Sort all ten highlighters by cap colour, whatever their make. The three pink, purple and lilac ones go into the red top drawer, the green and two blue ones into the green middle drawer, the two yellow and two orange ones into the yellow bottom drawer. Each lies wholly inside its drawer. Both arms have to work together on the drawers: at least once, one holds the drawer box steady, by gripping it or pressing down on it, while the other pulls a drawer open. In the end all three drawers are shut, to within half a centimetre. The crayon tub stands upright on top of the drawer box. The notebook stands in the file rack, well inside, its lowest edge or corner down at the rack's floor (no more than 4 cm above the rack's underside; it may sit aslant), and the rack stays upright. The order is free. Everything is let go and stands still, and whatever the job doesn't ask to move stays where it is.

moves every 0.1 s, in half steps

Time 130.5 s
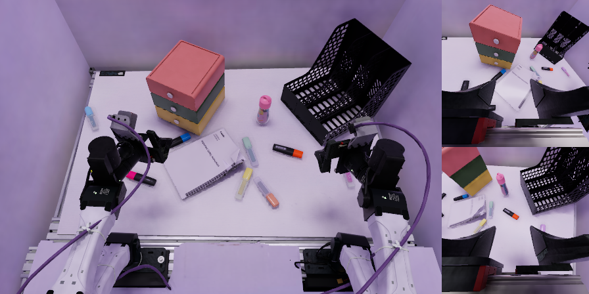C560 R575692361469535588595511529083 L454686367541518589589472464082

R502498507506504492478
R505494514513506483478
R479502514519500472483
R453504515525492464500
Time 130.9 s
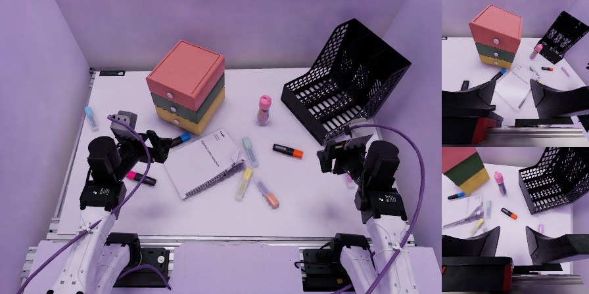C560 R573693361470535589595505530061 L454686367541518589589472464082

R423512511531480453500
R412514513537474445500
R410514512542472439500
R413510514545470436500
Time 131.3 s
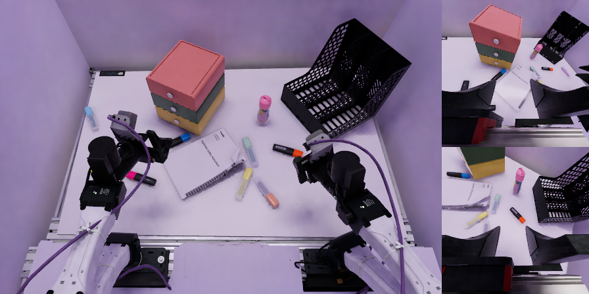C560 R554700359459534584584479550061 L454686367541518589589472464082

R418506518547470435500
R420506519547470435500
R419504516547468435500
R416502514547468435500
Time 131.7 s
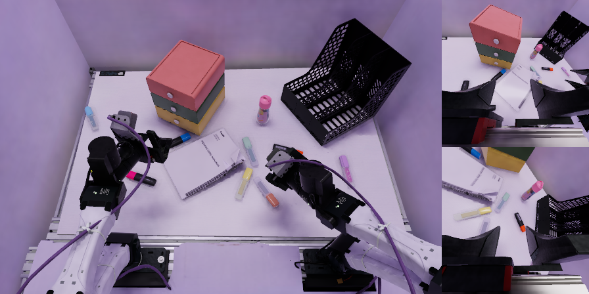C560 R540707358453537580559446560061 L454686367541518589589472464082

R413500511547466435500
R413502508546466437500
R405500508543464437500
R399494510544464440500
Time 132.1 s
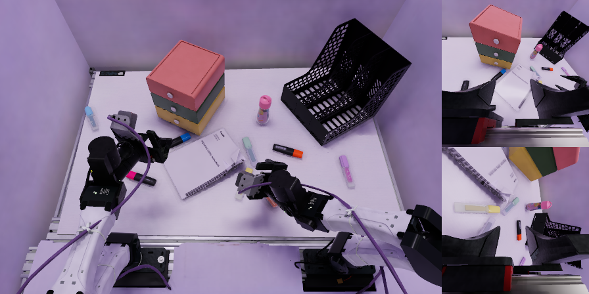C560 R527717356451546574520423561061 L454686367541518589589472464082

R388490514543462445500
R381490517542462449500
R384496519539466457500
R389504520534468463500
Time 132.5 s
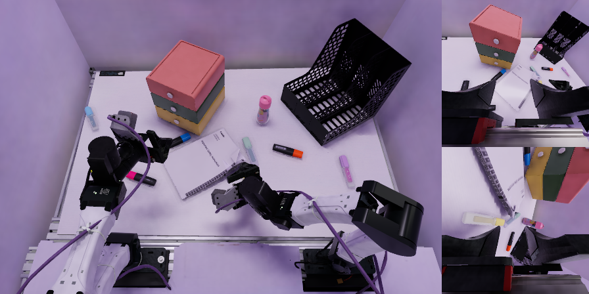C560 R511724356451552570483416551061 L454686367541518589589472464082

R403506521528474476500
R414508520521478486500
R438504515512488497500
R454504510506494502500
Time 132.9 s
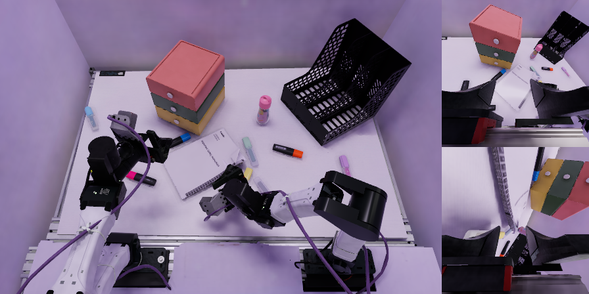C560 R503732358452555568467417545061 L454686367541518589589472464082

R465490506504498508500
R469484504504498508500
R471478505504498511500
R472476504504498511500
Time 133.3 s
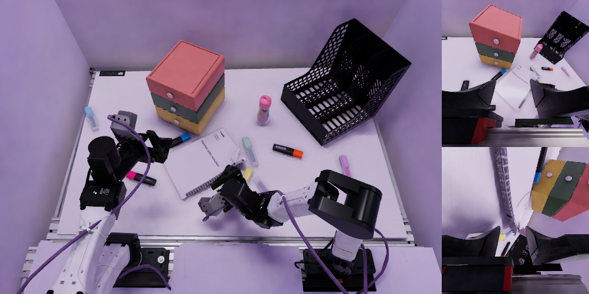C560 R502733358452556568467417545061 L454686367541518589589472464082

R472478504504498511500
R473478502505498509500
R476480502504498508500
R483486502502498507500
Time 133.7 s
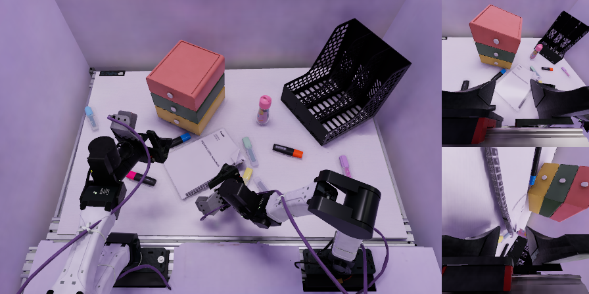C560 R499730358450553568469415543061 L454686367541518589589472464082

R493492502
hold
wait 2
R488500506502496501500
R475500513503490502500
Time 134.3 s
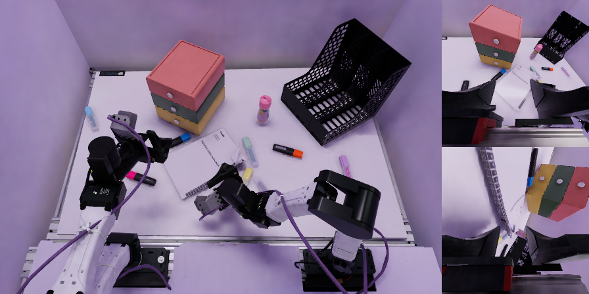C560 R498730359449552568470415542061 L454686367541518589589472464082

R470508522503490502500
R473514532503492502500
R479518537
R484518543501498498500
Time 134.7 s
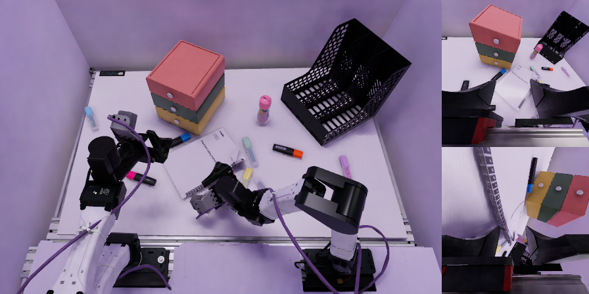C560 R494733362446551567469414541061 L454686367541518589589472464082

R495514539500504497500
R504512534500508497500
R508506522498508499500
R510504513498506499500
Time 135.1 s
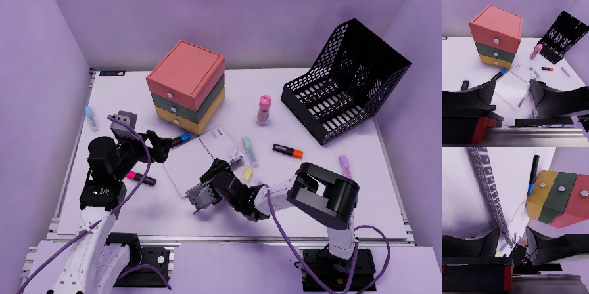C560 R492734365447552567469414541061 L454686367541518589589472464082

R511502511
R513502510
R511502511
R511502511
R511502509
R508502506
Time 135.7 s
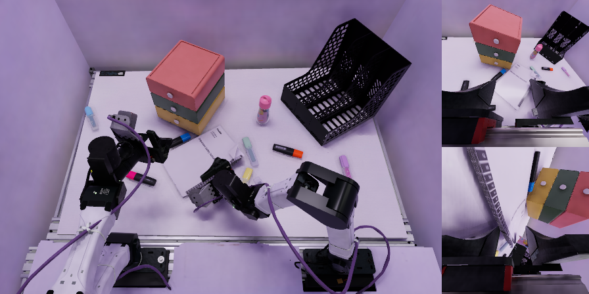C560 R493734366448552568470415542061 L454686367541518589589472465082

R506502502
R504502501
hold
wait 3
R501500498501500498460
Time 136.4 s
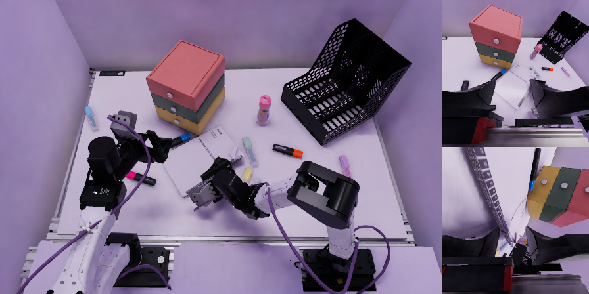C560 R494735367449552568470415543056 L454686367541518589589472465082

R500500497501500498460
R498498499502500501460
R494492501503500502476
R494492501503500502478
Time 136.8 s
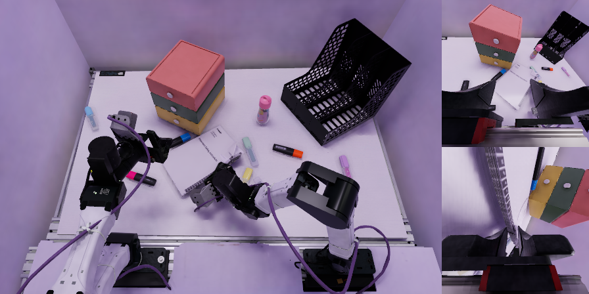C560 R494735366450554568468416543022 L454686367541518589589472465082

R494492501503500502479
R496492502502500504479
R503492502502504504490
R509490502502508507490
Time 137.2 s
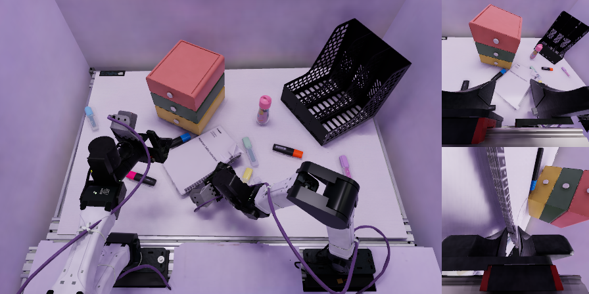C560 R494735367449553568468415543022 L454686367541518589589472465082

R514494495499508504490
R520498490499508502490
R527502488497508500490
R531504483497508498490
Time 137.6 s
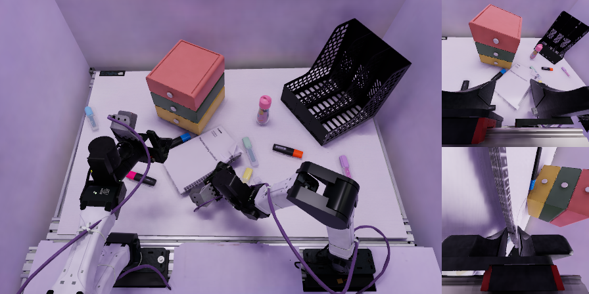C560 R494734367450552569469415542021 L454686367541518589589472465082

R533498483495508496490
R532492482494506495490
R528486476491504495490
R528482474489502494490
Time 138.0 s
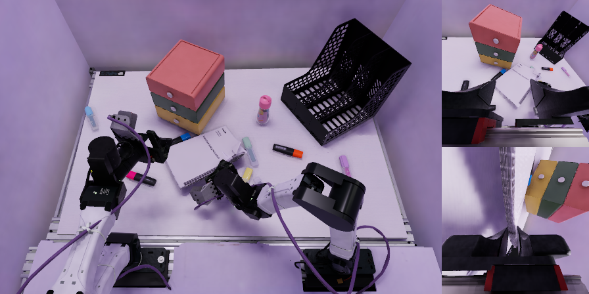C560 R496731367451550571471414542018 L454686367541518589589472465082

R528480471491502493490
R525478471491500493490
R522474472492498494490
R520468475494496495490
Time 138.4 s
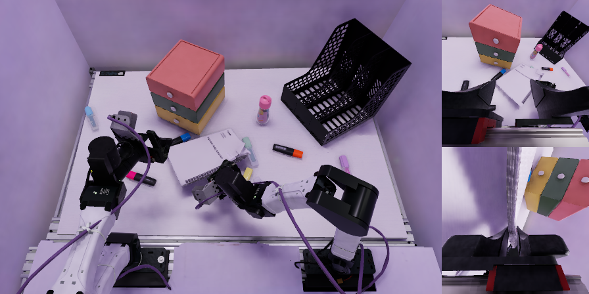C560 R499727365453554570470416545017 L454686367541518589589472465082

R520462477
R522458479497498500490
R527450481501502506490
R536448480502504507490
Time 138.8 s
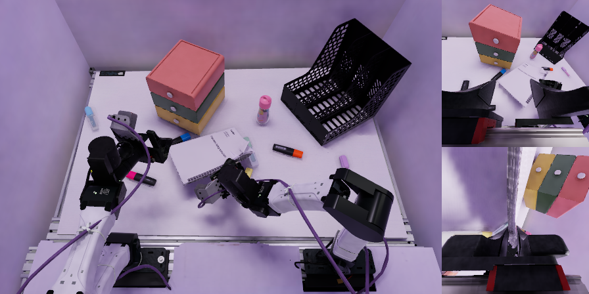C560 R501721364453554570471416545017 L454686367541518589589472465082

R557428478508516519490
R574410476515526529490
R595398475522536540490
R602394475527542546490
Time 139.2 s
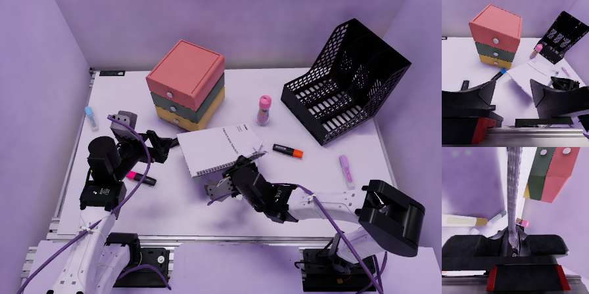C560 R512710360456544578486411542017 L454686367541518589589472465082

R609402480529546548490
R609410486529550548490
R607416492533550543490
R606420494533548538490
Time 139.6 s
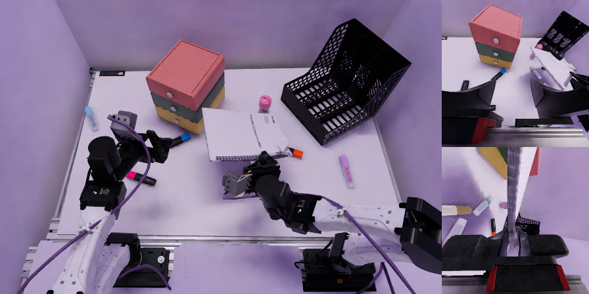C560 R527697359468524591512405530017 L454686367541518589589472465082

R605428498535548537490
R603430501535546537490
R599434506535546540490
R597436512533544543490
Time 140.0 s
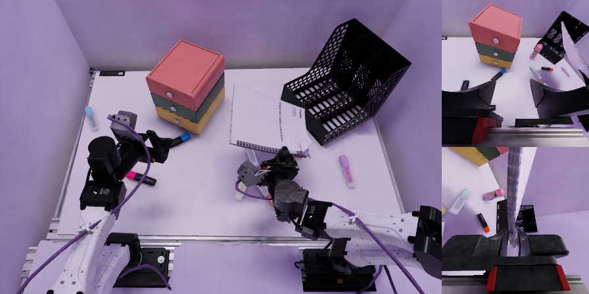C560 R541688359485506599534406511017 L454686367541518589589472465082

R595440521531542552490
R590444524529540560490
R580446531529536560490
R567452537528532559490
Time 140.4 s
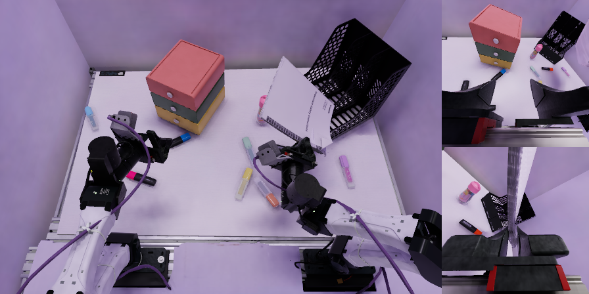C560 R555681363510492599556418488017 L454686367541518589589472465082

R551458552526530555490
R534456564526528555490
R514454577526528555490
R503462581524526554490
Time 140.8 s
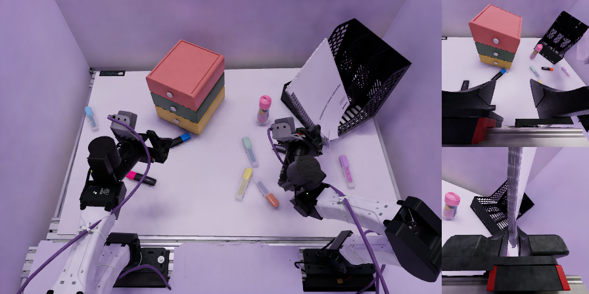C560 R563677373533488594569436467017 L454686367541518589589472465082

R494478586521526552490
R490492588516528548490
R483500593515528549490
R481508597516530548490
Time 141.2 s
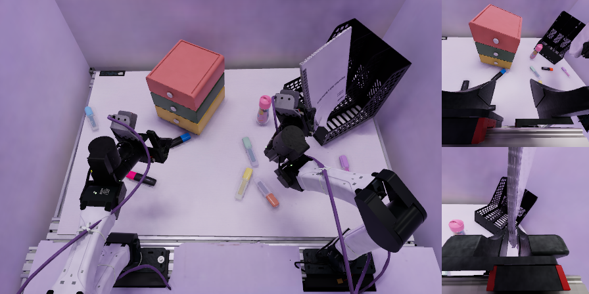C560 R562674387552490585576460449017 L454686367541518589589472465082

R480520601514530544490
R484532606512530540490
R497540602508526532490
R508540595506522528490
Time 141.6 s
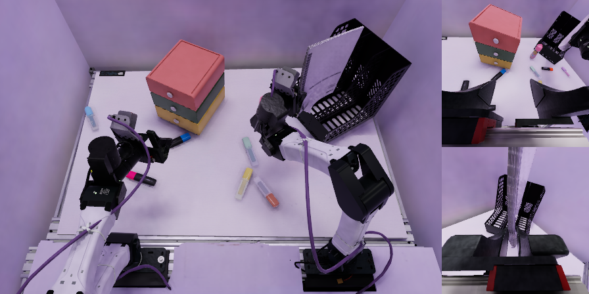C560 R560677403568495573572483433017 L454686367541518589589472465082

R516538583503508520490
R518534577500498513490
R521526552496494505490
R520516533494494498490
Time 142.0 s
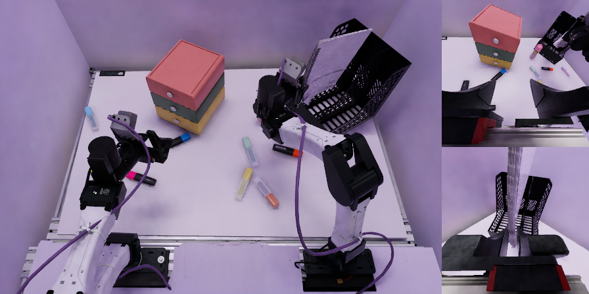C560 R564681412573498569568492427017 L454686367541518589589472465082

R509508517492494497490
R500502513494492495490
R494502511494492495490
R494502511492492494490
R494500511494492495490
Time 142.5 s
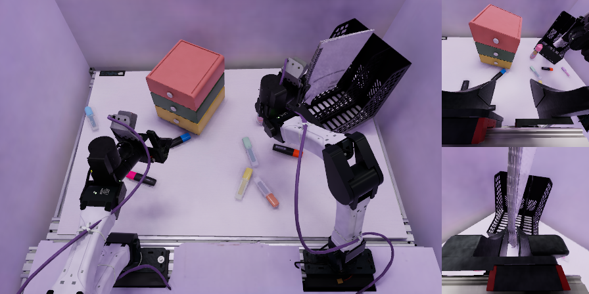C560 R565681413573498568568492427017 L454686367541518589589472465082

R494500511494492495490
R495500509494492495490
R498500506494494495490
R500502503494496495490
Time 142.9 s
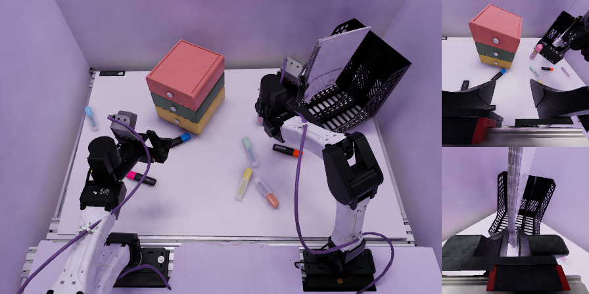C560 R564681414571498571570491430017 L454686367541518589589472465082

R502500501
hold
hold
hold
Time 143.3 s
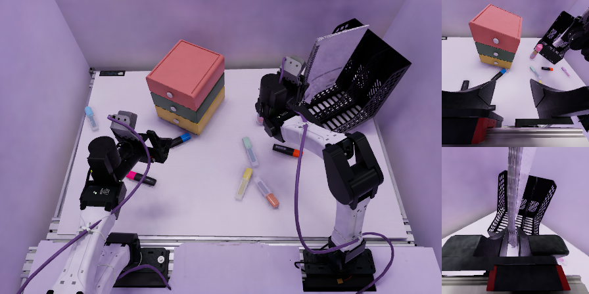C560 R565682415570499571571488430017 L454686367541518589589472465082

hold
R510502510500498503490
R516508522496492505490
R542510540497492508490
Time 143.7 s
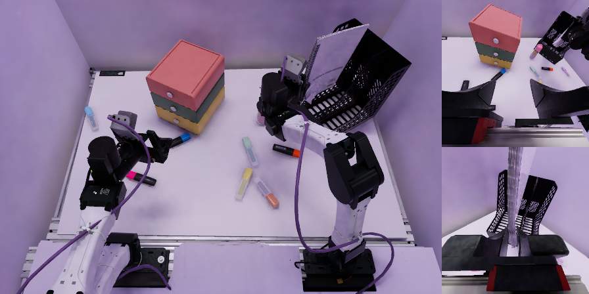C560 R566682416569500572571486431017 L454686367541518589589472465082

R565508550497494510490
R576508556507498511490
R576508559513498510490
R556538548512498507490
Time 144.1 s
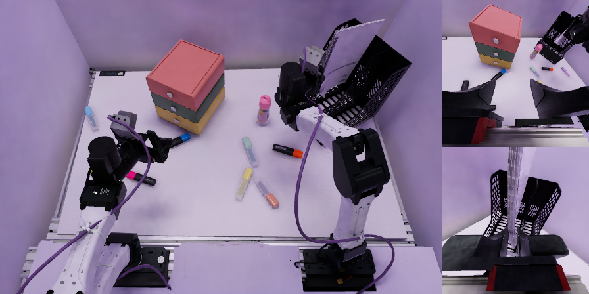C560 R580684424570503571571487431017 L454686367541518589589472465082

R537560541514496505490
R516570528514496505490
R509578517512496504490
R505578506510498503490
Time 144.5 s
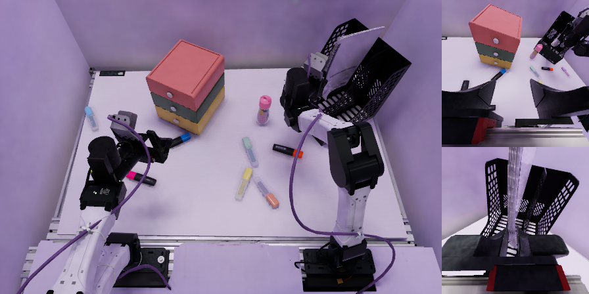C560 R584695428569502572572489431017 L454686367541518589589472465082

R510572500510502503490
R511560496510504503490
R511550493510506503490
R509538492509504502490
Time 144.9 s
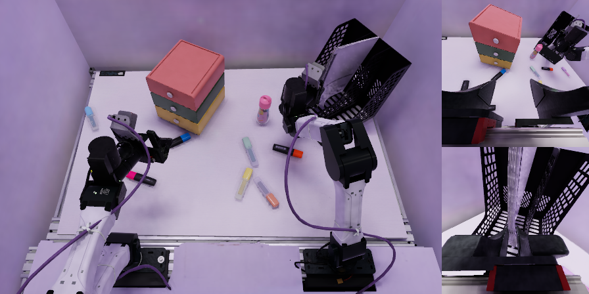C560 R585705430569502572572489431017 L454686367541518589589472465082

R509532489508504503490
R508530486504504501490
R508532486500504500490
R507526488
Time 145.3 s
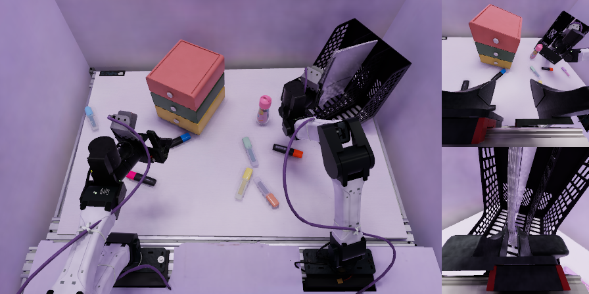C560 R585708430569502572572489431017 L454686367541518589589472465082

R507522485
R507516485
R507514485
R505512486
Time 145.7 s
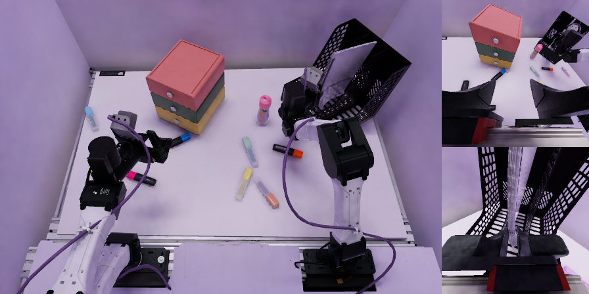C560 R585709429569503572572488431017 L454686367541518589589472465082

R505512486
R506510489
R503504492
R502498497
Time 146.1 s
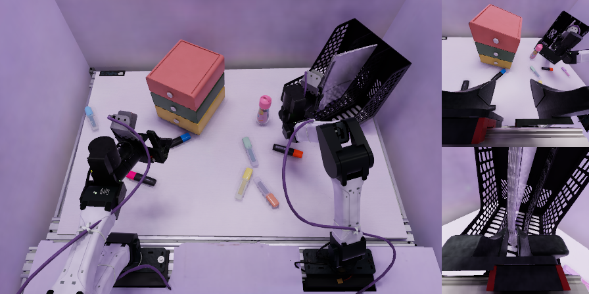C560 R586710428570503571571488431017 L454686367541518589589472465082

hold
hold
hold
hold
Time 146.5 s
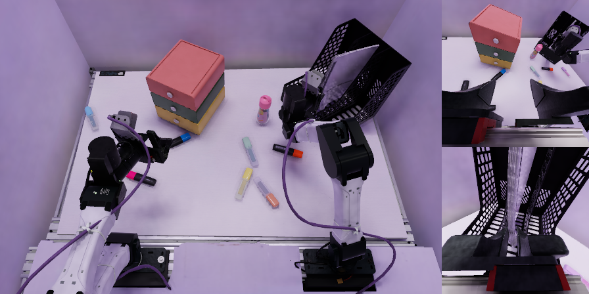C560 R586710428571502571570489430017 L454686367541518589589472465082

hold
R500502500497500500534
R500502500499500502534
R500502500500500500531
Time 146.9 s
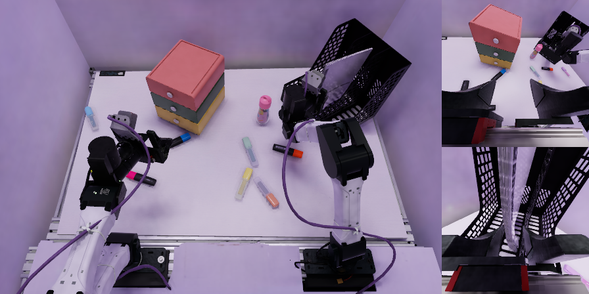C560 R586710428571502571570489430048 L454686367541518589589472465082

hold
hold
R498506499
R498506499
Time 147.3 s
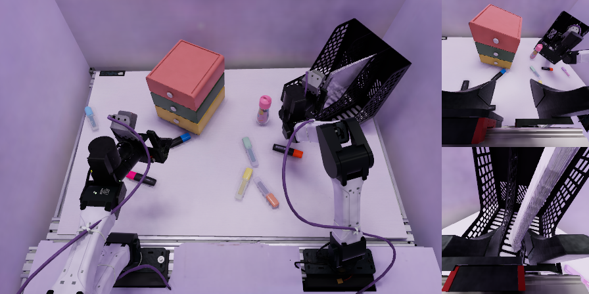C560 R586709428571501571570490430050 L454686367541518589589472465082

R498506499
R498506499
R497504485494504501500
R492504471496510502500
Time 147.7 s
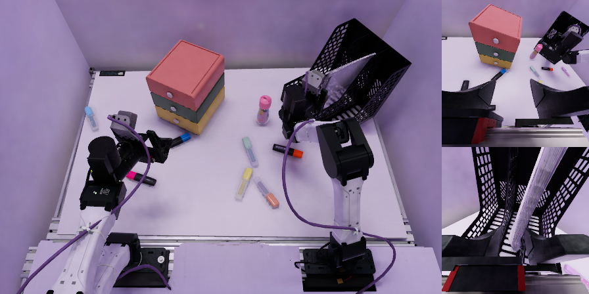C560 R586710427572502570570490429050 L454686367541518589589472465082

R472492451494510501500
R453476433497508500500
R434462431499502502500
R429448435505498504500
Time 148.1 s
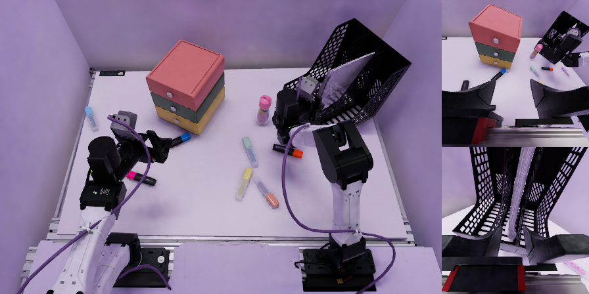C560 R580710420573504568568486428050 L454686367541518589589472465082

R448462437498486509500
R469490433486474512500
R494518400466460514500
R507532374453448519500
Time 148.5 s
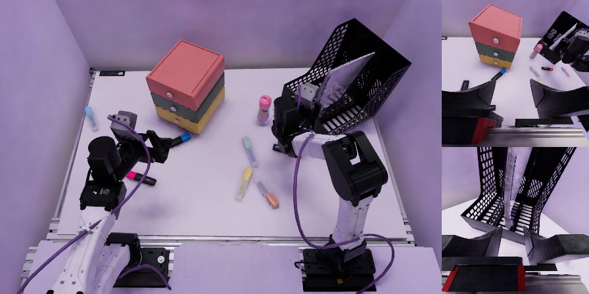C560 R577709407566512575575483436050 L454686367541518589589472465082

R520542356437438517500
R530548354429432513500
R536558366424432520500
R536570371419434523500
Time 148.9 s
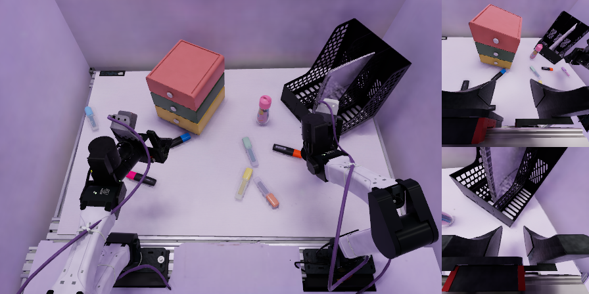C560 R585710387543537582590478463050 L454686367541518589589472465082

R526570384418436530500
R520570389417438535500
R521570397422440538500
R522556413433442541500
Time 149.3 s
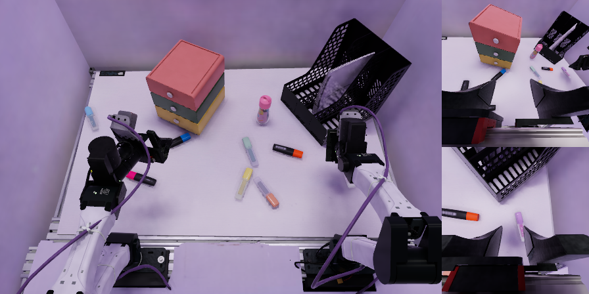C560 R596719372520570569598484488050 L454686367541518589589472465082

R523546434448448538500
R524548450459452534500
R518548476474458523500
R520538500491466515500
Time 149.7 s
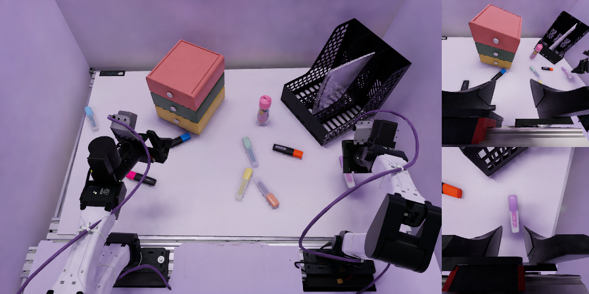C560 R604729364502585552600496503050 L454686367541518589589472465082

R512522507498480509500
R506514505499492507500
R500502510504496505500
R497498510505496504500
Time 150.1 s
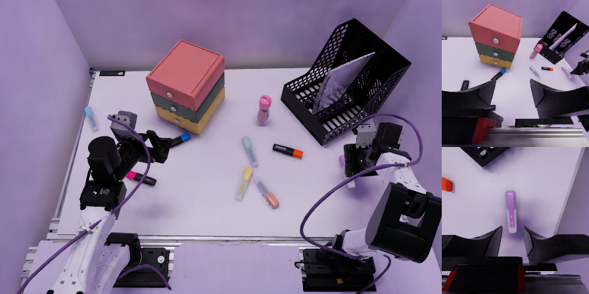C560 R606732363498587549600499506050 L454686367541518589589472465082

R496496512505494504500
R494496511505494504500
R494496511505494504500
R494496511505496504500
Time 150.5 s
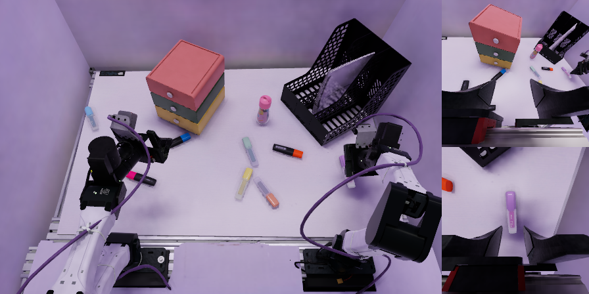C560 R606732363498587550600499507050 L454686367541518589589472465082

R495494509505496504500
R497496508
R498496506
R501496506
